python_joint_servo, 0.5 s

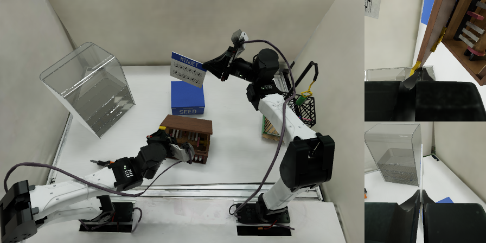R joints 10 99 81 27 -56 12, 443 -74 371, 39 92 9, 92 -39 -7, 3. L joints -62 64 37 3 -37 54, 260 83 220, 88 -36 -31, -41 -22 -89, 0. Camera -80 2 882, 50 1 -87, 1 -100 -1
right.servo_j([0.174, 1.725, 1.421, 0.478, -0.978, 0.218])
right.gripper.move(0.003)
left.servo_j([-1.088, 1.121, 0.651, 0.058, -0.648, 0.943])
left.gripper.move(0.000)

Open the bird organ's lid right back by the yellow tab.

right.gripper.move(0.000)
left.servo_j([-0.843, 1.310, 0.966, 0.018, -0.385, 0.590])
